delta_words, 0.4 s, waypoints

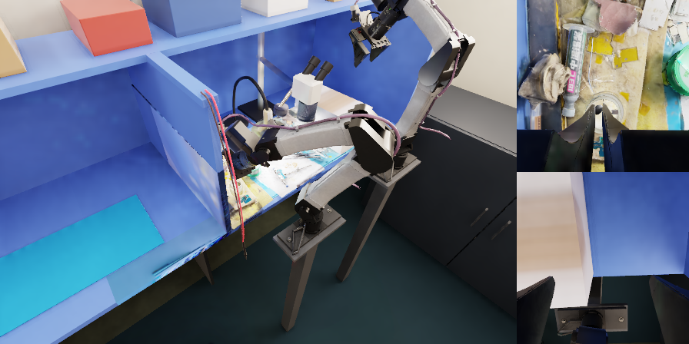R 395 406 1018, -30 86 40, 81 1 59, 87. L -83 628 634, -47 69 55, 79 5 61, 6. Camera 713, 0 70 72, 100 0 0

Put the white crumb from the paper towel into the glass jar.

R tipaway 0 L right 2 down 15 near 1 tipnear 1 tipright 3 close 6
